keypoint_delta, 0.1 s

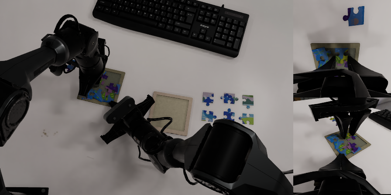R -96 838 266, -58 50 64, 74 0 67, 0. L -146 835 347, 1 100 0, 26 0 97, 28. Camera 852, -1 94 33, 100 1 0

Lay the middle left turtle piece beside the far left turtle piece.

R500500500 L499501499499500493502500504
